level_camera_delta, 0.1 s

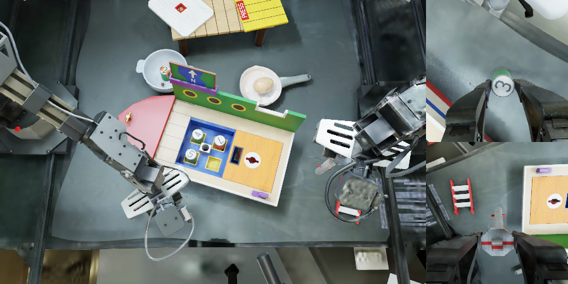R 251 607 159, 0 100 -1, -94 1 33, 38. L -99 789 82, 20 94 -29, -84 0 -55, 27. Camera 825, 1 95 30, 100 -1 0

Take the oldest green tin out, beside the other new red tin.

R500500500500500500489 L500500500500500500492
